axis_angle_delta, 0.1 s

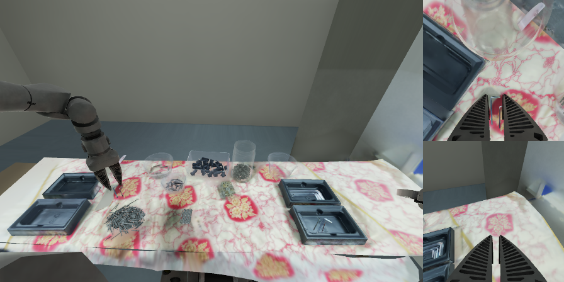R 112 -572 137, 71 -28 -65, -37 -93 0, 12. L 272 426 16, 0 0 -100, 63 -78 0, 31. Base. Camera -233 26 557, 84 -1 -54, -1 -100 0

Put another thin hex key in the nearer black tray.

right position: 0.0 0.0 0.0; rotation: 0.51 0.82 0.25 0.1; gripper: 1.3
left position: 0.0 0.0 0.3; rotation: 0.96 -0.26 -0.07 0.3; gripper: 3.2
